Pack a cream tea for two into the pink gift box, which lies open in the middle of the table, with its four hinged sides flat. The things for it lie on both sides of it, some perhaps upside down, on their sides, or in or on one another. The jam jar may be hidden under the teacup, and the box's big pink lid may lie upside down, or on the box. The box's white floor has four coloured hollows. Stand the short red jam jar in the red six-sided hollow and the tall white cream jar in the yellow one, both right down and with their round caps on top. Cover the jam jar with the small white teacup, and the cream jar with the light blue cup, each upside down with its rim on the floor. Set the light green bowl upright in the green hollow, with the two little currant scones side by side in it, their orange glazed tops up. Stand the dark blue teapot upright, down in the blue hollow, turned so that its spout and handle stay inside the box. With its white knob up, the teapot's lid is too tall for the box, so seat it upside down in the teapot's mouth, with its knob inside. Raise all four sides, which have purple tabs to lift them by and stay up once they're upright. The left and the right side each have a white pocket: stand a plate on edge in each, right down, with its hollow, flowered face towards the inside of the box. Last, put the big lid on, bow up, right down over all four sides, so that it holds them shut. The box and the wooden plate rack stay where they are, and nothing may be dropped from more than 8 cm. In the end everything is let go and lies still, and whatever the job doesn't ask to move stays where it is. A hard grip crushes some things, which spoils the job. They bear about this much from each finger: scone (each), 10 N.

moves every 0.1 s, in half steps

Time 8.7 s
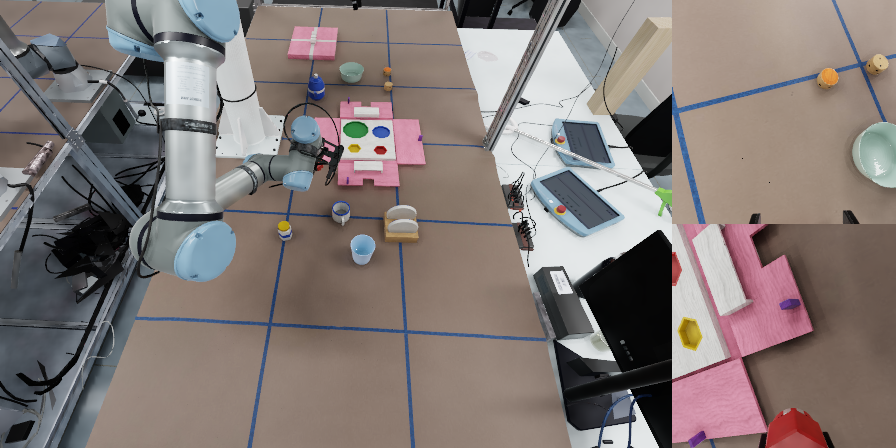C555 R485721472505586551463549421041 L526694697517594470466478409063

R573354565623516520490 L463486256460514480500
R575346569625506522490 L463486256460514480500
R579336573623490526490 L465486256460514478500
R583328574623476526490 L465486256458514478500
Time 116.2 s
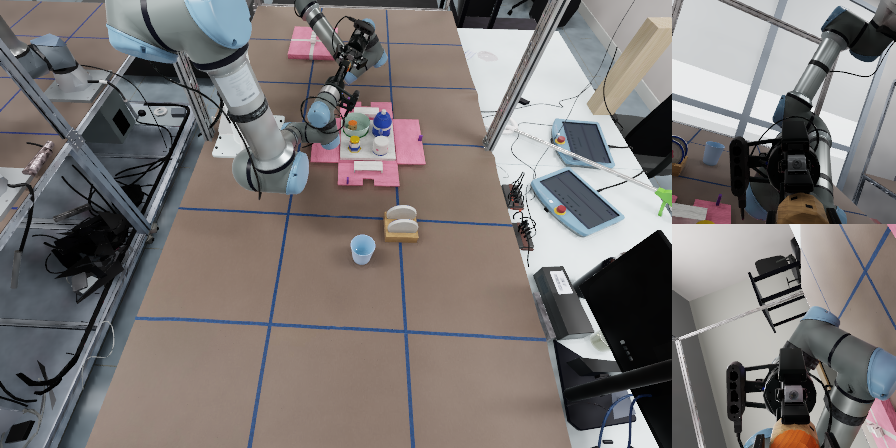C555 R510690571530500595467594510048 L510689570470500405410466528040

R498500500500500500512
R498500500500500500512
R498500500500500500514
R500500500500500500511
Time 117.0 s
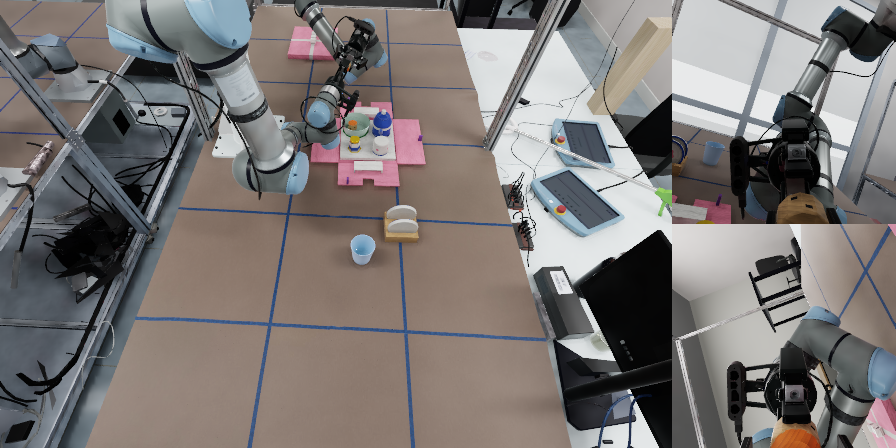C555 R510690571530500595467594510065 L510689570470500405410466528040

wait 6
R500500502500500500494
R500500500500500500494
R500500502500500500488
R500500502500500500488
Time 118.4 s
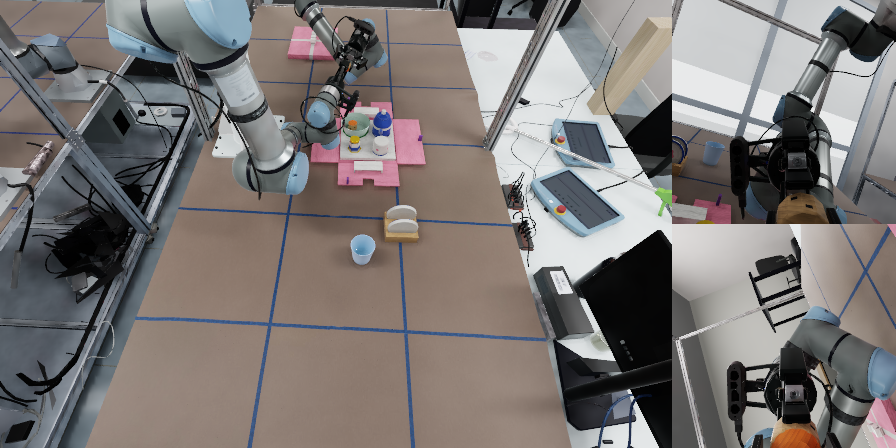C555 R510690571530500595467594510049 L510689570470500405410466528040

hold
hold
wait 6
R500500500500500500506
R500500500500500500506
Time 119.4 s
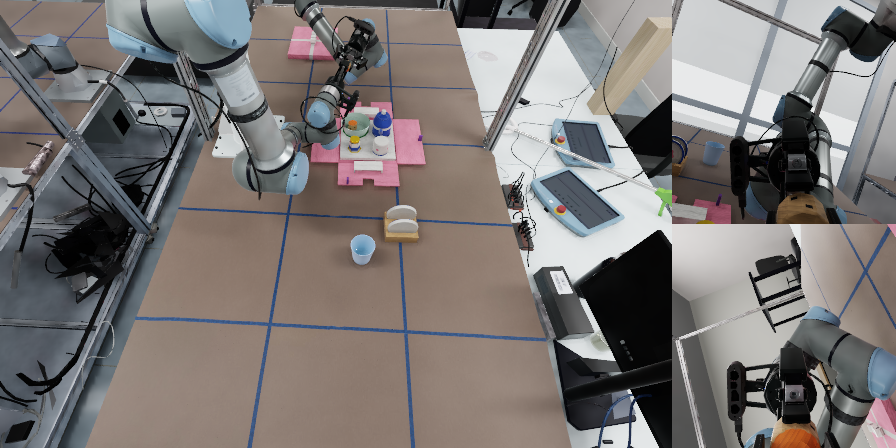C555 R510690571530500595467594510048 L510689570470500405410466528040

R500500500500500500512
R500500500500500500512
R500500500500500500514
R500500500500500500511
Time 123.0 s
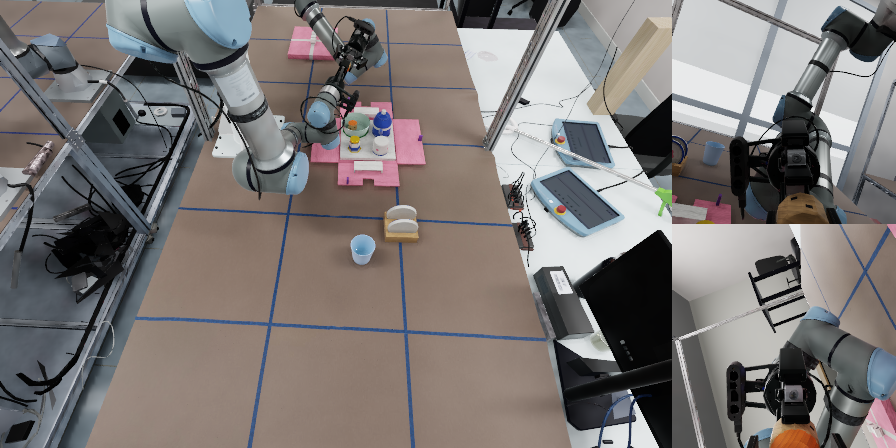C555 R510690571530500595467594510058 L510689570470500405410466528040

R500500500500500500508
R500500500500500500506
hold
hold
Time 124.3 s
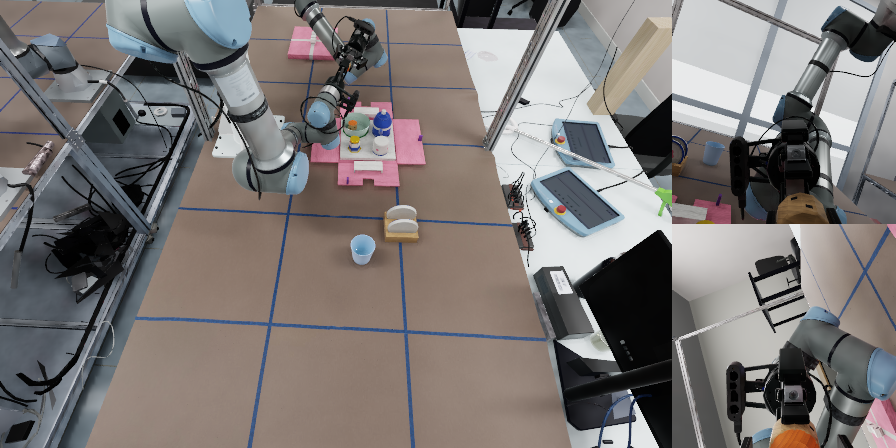C555 R510690571530501595467594510060 L510689570470500405410466528040

hold
R502500498500500500485
hold
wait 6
R500500500500500500507
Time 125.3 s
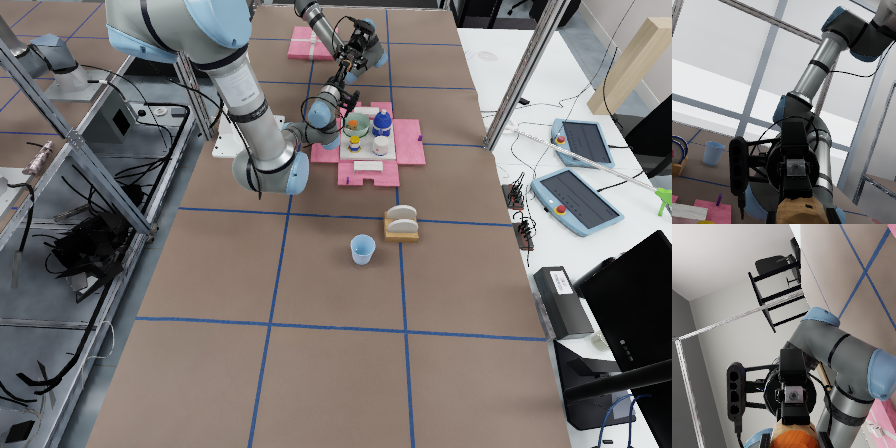C555 R511690571530500595467594510040 L510689570470500405410466528040

R500500500500500500507
R500500500500500500507
R498500500500500500507
hold
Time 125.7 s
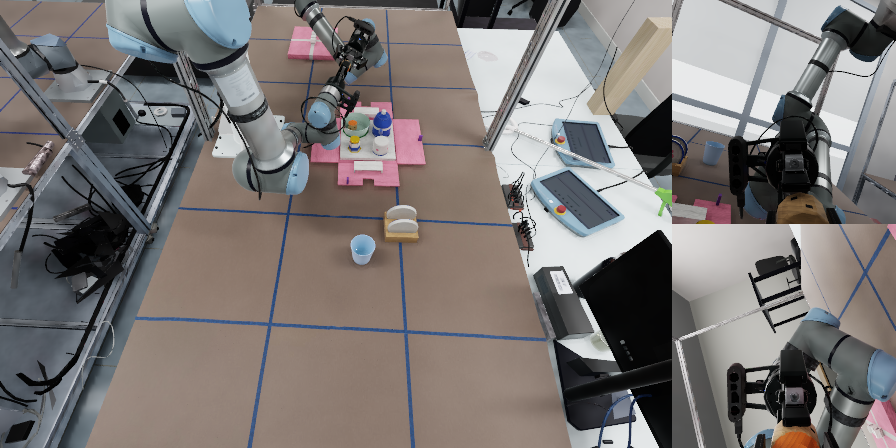C555 R511690570530501595467594510047 L510689570470500405410466528040

hold
hold
hold
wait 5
R502500500500500500492
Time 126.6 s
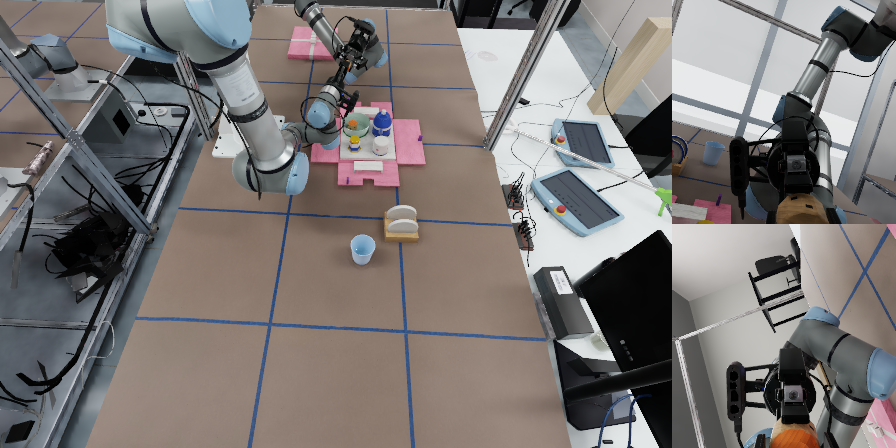C555 R510690571530500595467594510047 L510689570470500405410466528040

R502500500500500500492
R502500500500500500492
hold
hold
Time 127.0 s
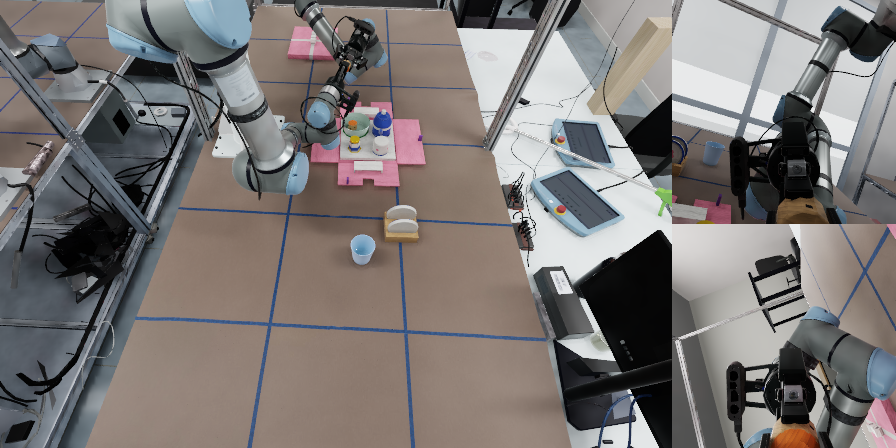C555 R510690571530500595467594510039 L510689570470500405410466528040

hold
hold
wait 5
L500500500500500500514
L500500500500500500514
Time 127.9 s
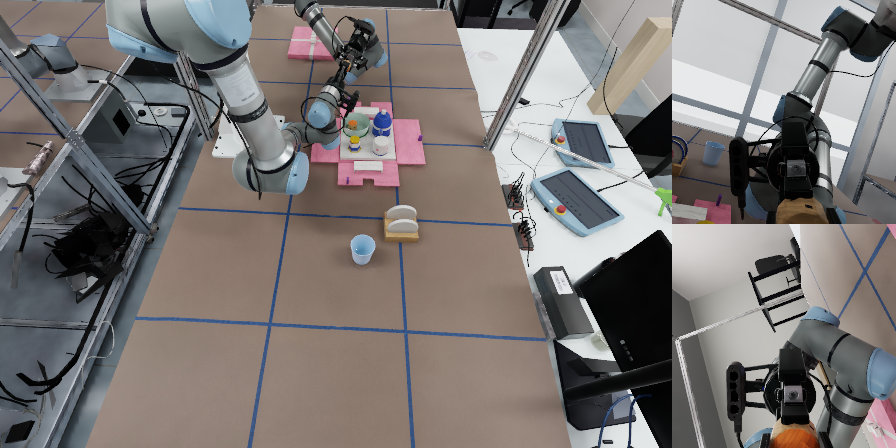C555 R510690571530500595467594510039 L510689570470500405410466528041

L500500500500500500514
L500500500500500500514
hold
hold
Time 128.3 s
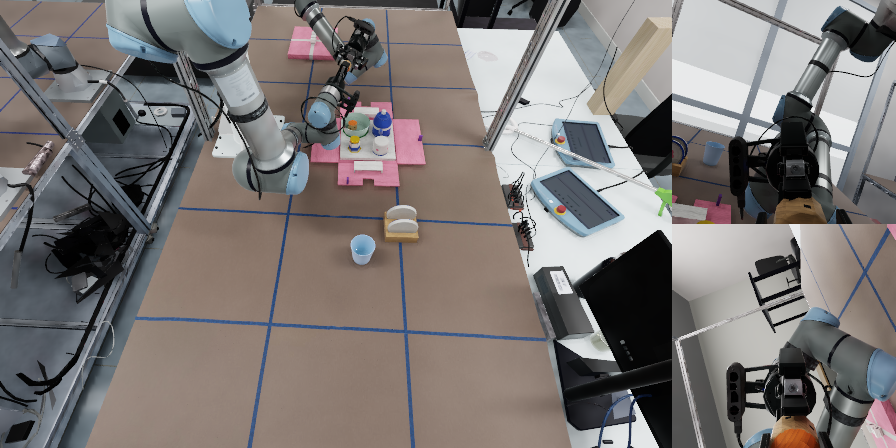C555 R511690570530501595467594510039 L510689570470500405410466528054

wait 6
L503500512
L508500523
L520500558
L533500593
R493498471496500500500 L557488591500494502500
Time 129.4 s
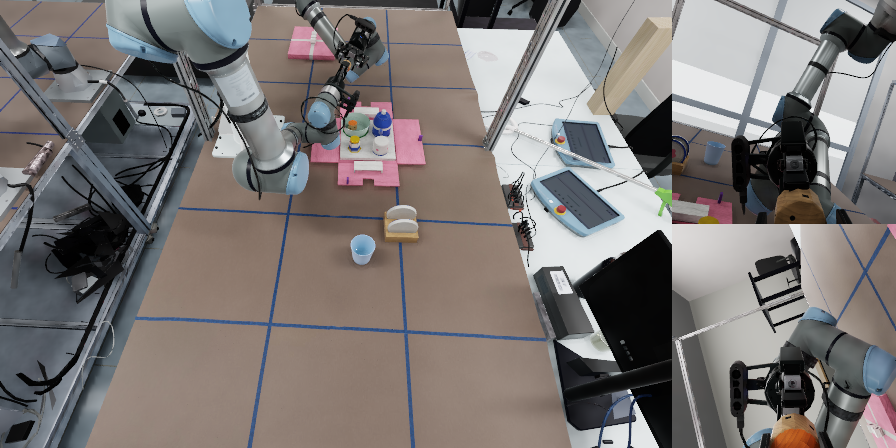C555 R510690570530500595467594510039 L511689575470500405410466529054

R484494443 L578474581500490504500
R497466428466502505500 L610452534501480506500
R513436422439504510500 L638430491503474508500
R531424425411506517500 L656416455501468510500
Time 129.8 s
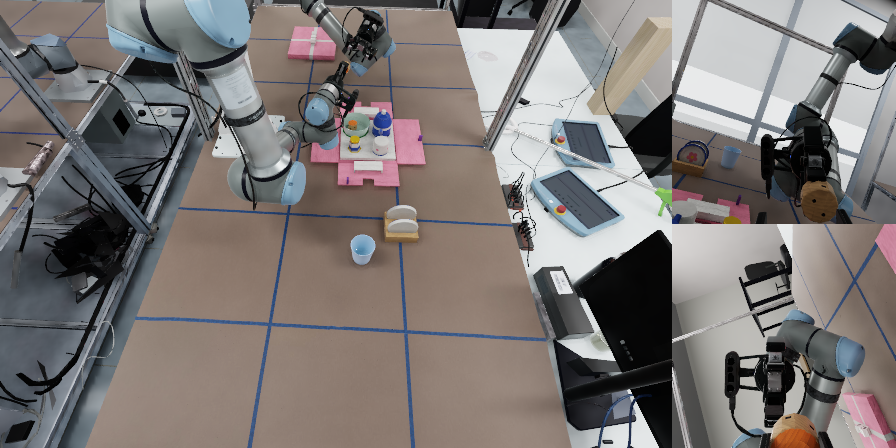C555 R510687564530511595466594500039 L523684581476500403410464523054

R541420424394506522500 L667408436503466512500
R545446421386508529500 L656412433501468510500
R548472417379510534500 L641420436501470510500
R550518411375512540500 L610436451501476508500
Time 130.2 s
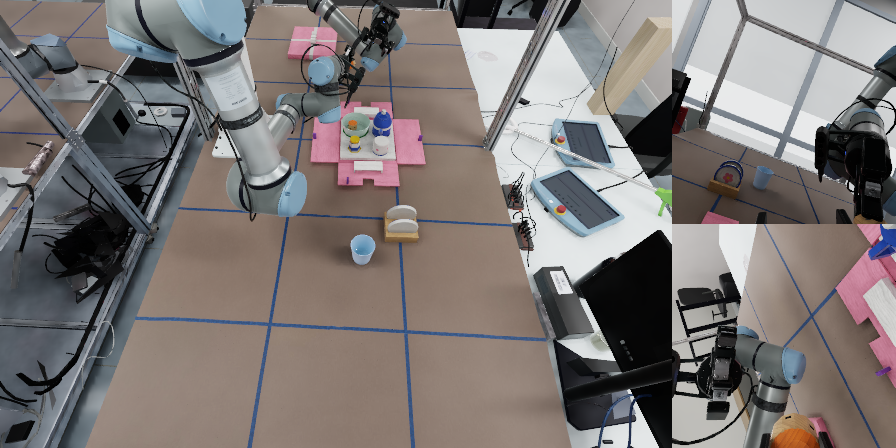C555 R515681558530548582458584466039 L541674573489500401409460510054

R551556409374514544500 L585452462501482506500
R550600409376516548500 L556468477500488504500
R548636409380518552500 L535482487500492502500
R544666411388520551500 L520490494
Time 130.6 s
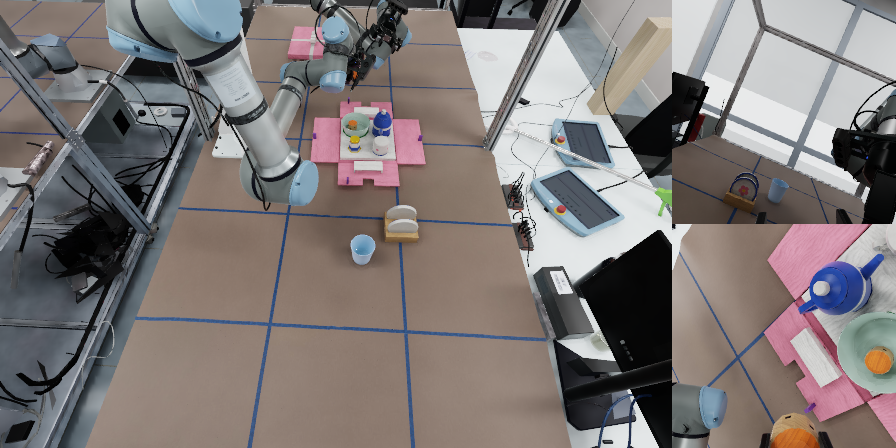C555 R520690550523584550444553436039 L549670569495500400409458505054

R540688418398522550500 L512494497
R534694430414520544500 L506496499
R530696441428520541500 L504496500
R522680456447516531500 L504496500
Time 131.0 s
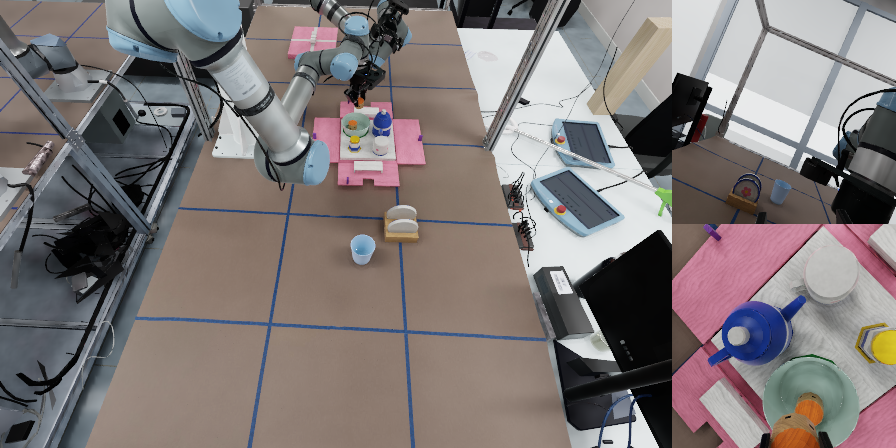C555 R525714542507599513432515428039 L550669569496500400410458504054

R517666468462512522500
R510638479477508514500
R503618490487504507500
R501588494492502505500
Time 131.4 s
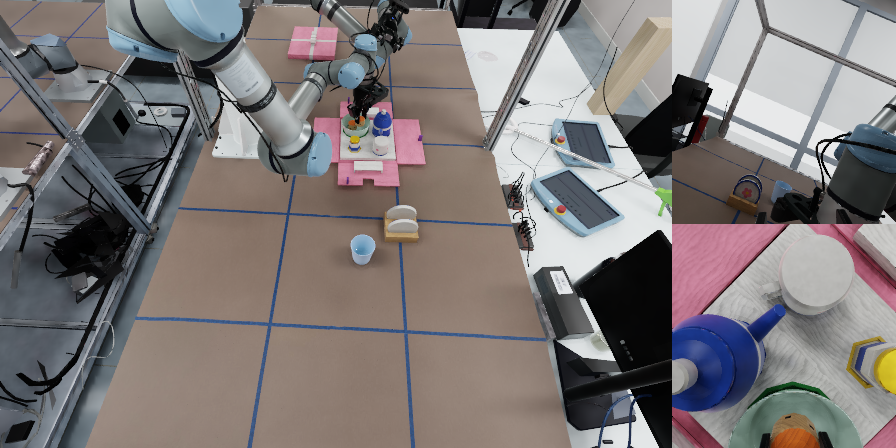C555 R526731539500600501428501430039 L550669569496500400409458504054

R502564498
R502540498
R502524500
R500514500
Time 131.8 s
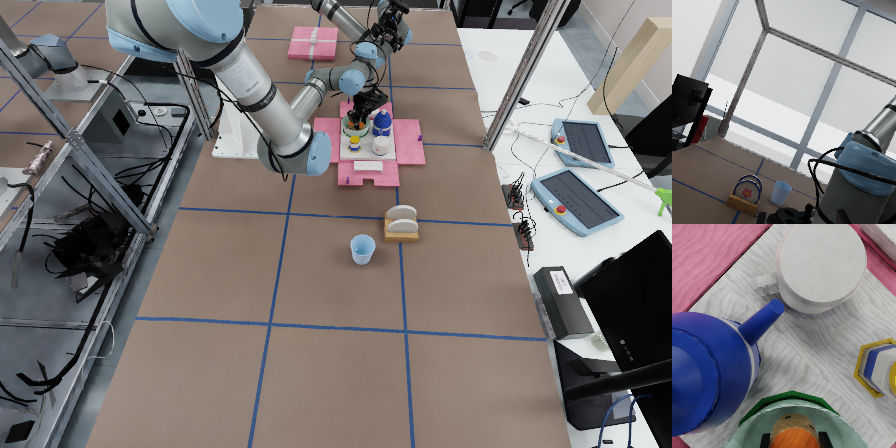C555 R526737538500600499428499430039 L550669569496500400409458504054

R500508500
hold
hold
hold
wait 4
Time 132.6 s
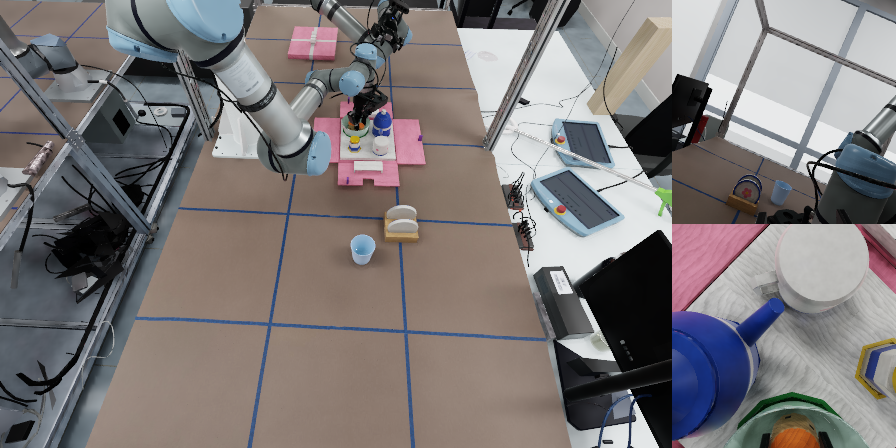C555 R526738538500600499428499431039 L550669569496500400409458504054

hold
R500502502500500498500
hold
R500504502
R500506500
R498508500
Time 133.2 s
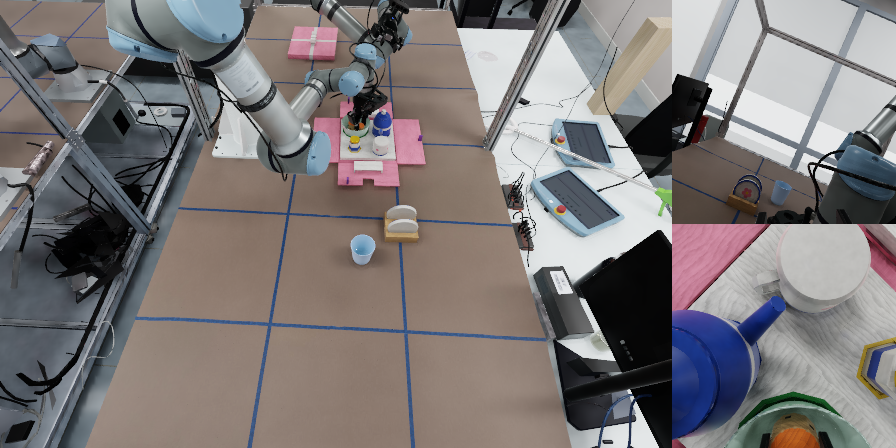C555 R526738539500600499428500431039 L550669569496500400409458504054

R498508500
R498510500
R500508498
R500510498
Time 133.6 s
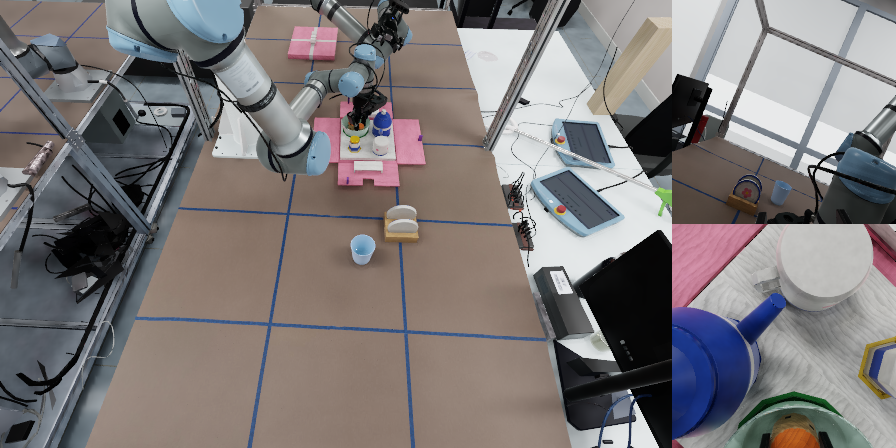C555 R526739539500600499428500430039 L550669569496500400409458504054

R500508498
R500508498
R500508498
R500508498
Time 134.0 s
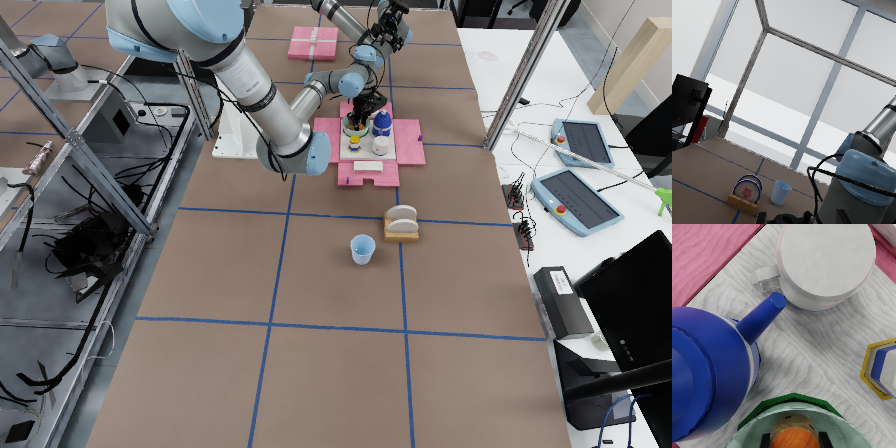C555 R526740539500600499428500430039 L550669569496500400409458504054

R500506498
R500504498
hold
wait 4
R500502498500500498509
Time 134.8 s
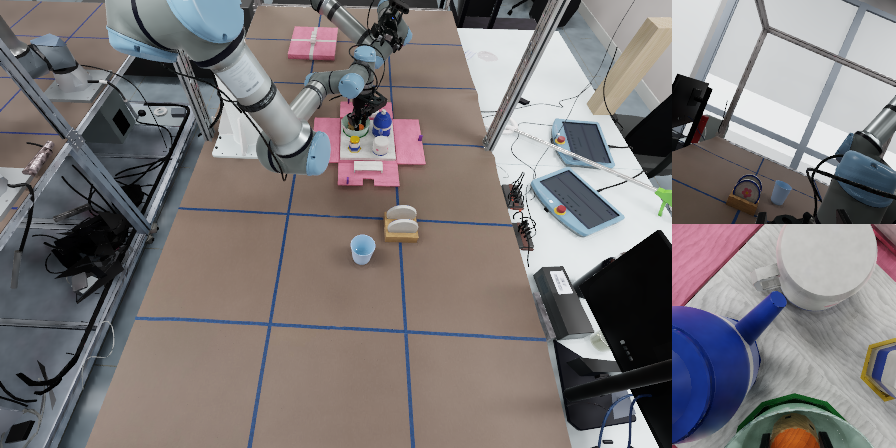C555 R526740539500600499428500430039 L550669569496500400409458504054

R500502498500500498509
R500502498500500498509
R500500498498500498509
hold
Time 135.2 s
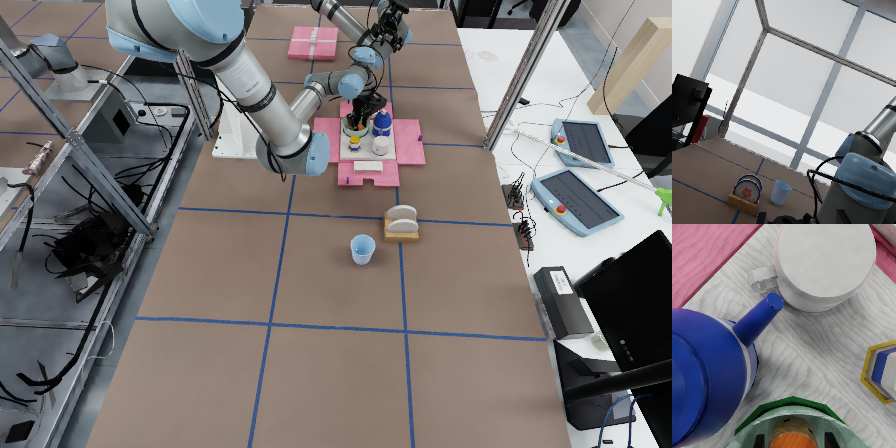C555 R526741538501600499428500431048 L550669569496500400409458504054

hold
R500496502
R500496504
R500496504
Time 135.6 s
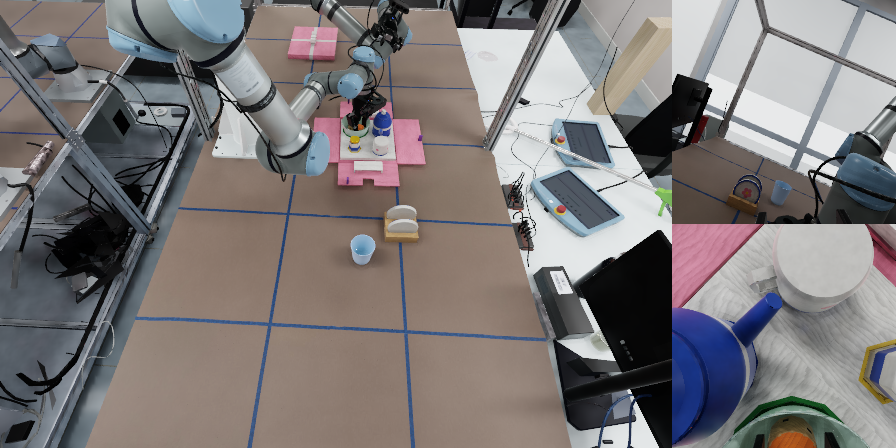C555 R526741538501600498428500431048 L550669569496500400409458504054

hold
hold
hold
R500482500
R500460500
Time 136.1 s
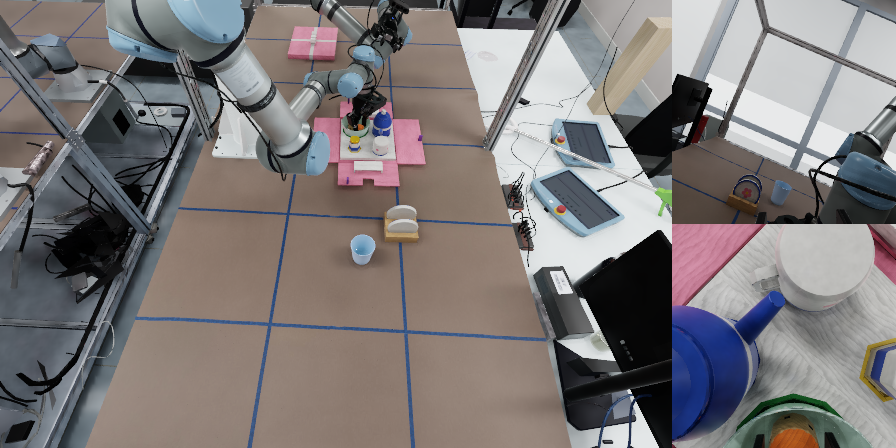C555 R526740539501600498428500430048 L550669569496500400409458504054

R520418500502496502491
R544380498502494502491
R580350498502486502491
R610332497500482500490
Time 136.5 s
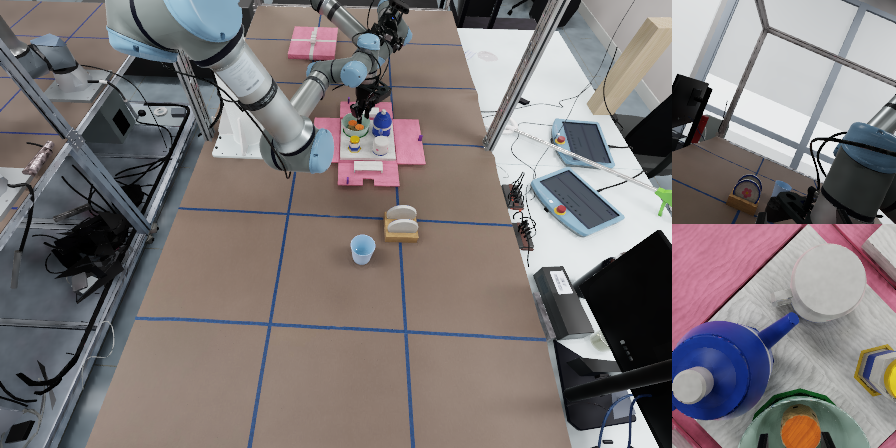C555 R530728539501600499430500428041 L550669569496500400409458504054

R618336499500480500500
R620346498500480500500
R598378497500484500500
R578408497500488500500
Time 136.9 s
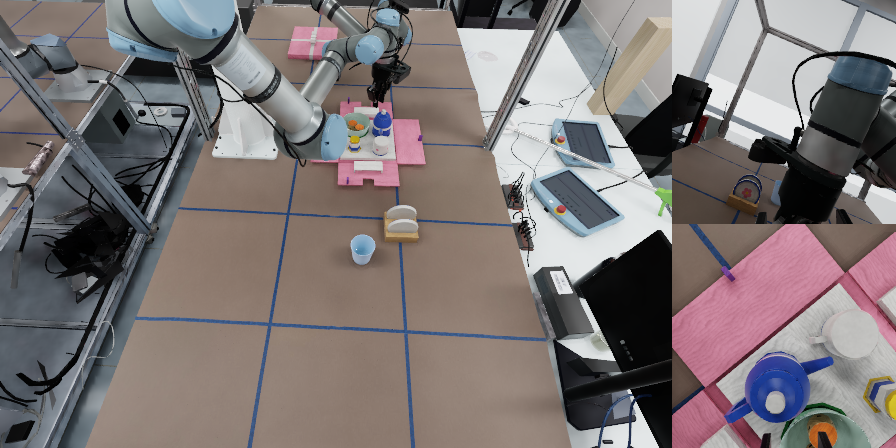C555 R544709540501600500436500423038 L550669569496500400409458504054

R552442497500492500500
R532466497
R518484496
R510492495
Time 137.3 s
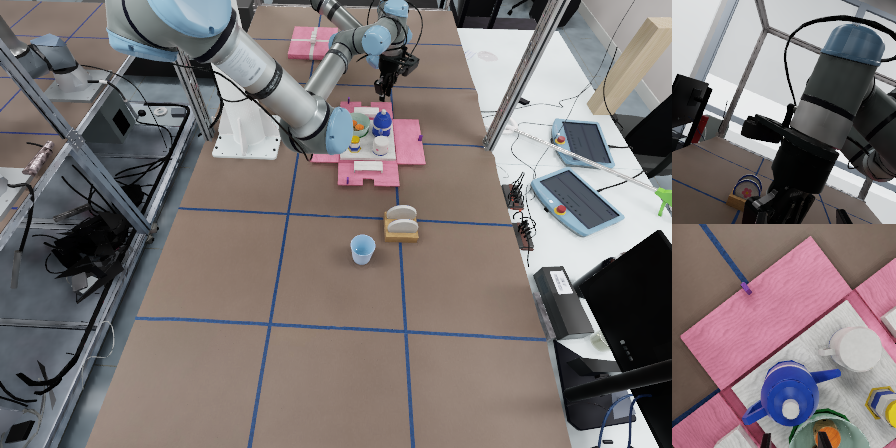C555 R548704540501600500439500421038 L550669569496500400409458504054

R508498495
R506500495
R504500496
hold
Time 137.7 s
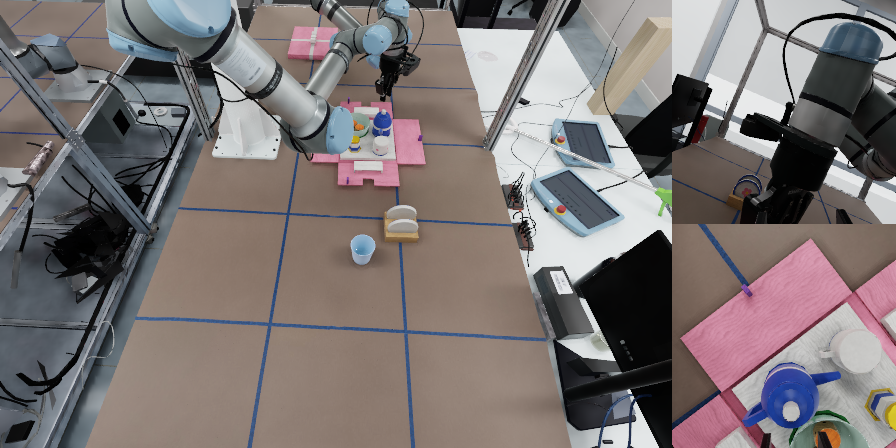C555 R549703539501600500439500421038 L550669569496500400409458504054

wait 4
R500516500500510500500
R500532500500518500500
R500560500500526502500
R498582500500532502500
